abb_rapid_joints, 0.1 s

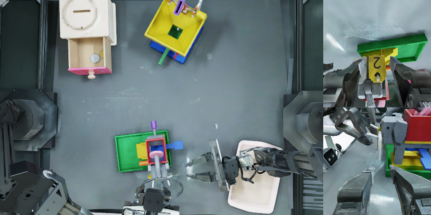R joints 26 24 58 14 -75 -2, -149 -64 74, -24 96 -15, 97 24 -1, 21. L joints -37 42 -26 30 97 -125, -193 42 84, 62 -2 -79, 9 100 4, 45. Camera 6 -4 876, 5 3 -100, 1 -100 -3
T_ROB_R: MoveAbsJ [26.5,23.6,58.2,14.0,-74.7,-2.2], vmax, fine, tool0;
T_ROB_R: g_MoveTo 20.8;
T_ROB_L: MoveAbsJ [-36.8,42.4,-25.9,30.2,96.9,-124.7], vmax, fine, tool0;
T_ROB_L: g_MoveTo 44.7;

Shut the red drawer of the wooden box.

T_ROB_R: g_MoveTo 21.0;
T_ROB_L: MoveAbsJ [-39.3,43.6,-35.1,30.1,104.7,-122.5], vmax, fine, tool0;
T_ROB_L: g_MoveTo 0.6;
